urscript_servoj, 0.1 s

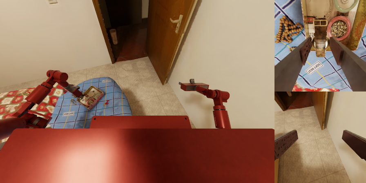R joints 112 -77 -86 -77 17 52 -9, 609 -405 140, 75 0 -66, 1 -100 0, 94. L joints -114 -63 115 -78 -33 89 15, 504 524 100, 3 0 -100, -51 -86 -2, 36. Torso joints 48. Base. Camera 113 0 811, 53 2 -85, 0 -100 -2
servoj([1.9574, -1.3459, -1.5003, -1.3426, 0.3006, 0.9081, -0.1564]) # right
rq_move(0) # right
servoj([-1.9947, -1.0920, 2.0150, -1.3534, -0.5814, 1.5513, 0.2595]) # left
rq_move(159) # left
set_torso([0.048])
set_base([0.000, 0.000, 0.0000])

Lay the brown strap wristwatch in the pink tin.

servoj([-1.9995, -1.0936, 2.0190, -1.3439, -0.5795, 1.5489, 0.2638]) # left
rq_move(242) # left
set_base([0.000, 0.000, -0.0014])
